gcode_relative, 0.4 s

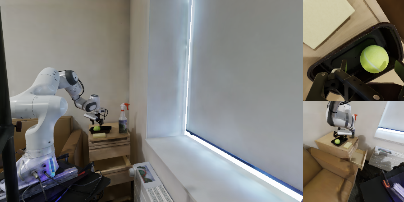R 687 364 75, 26 22 -94, -12 97 20, 89. Camera -379 -821 531, 88 46 -12, 47 -88 2

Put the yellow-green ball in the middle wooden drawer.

G91 G1 X3.0 Y2.4 Z0.1 A-0.8 B-0.1 C-0.1 S89.2
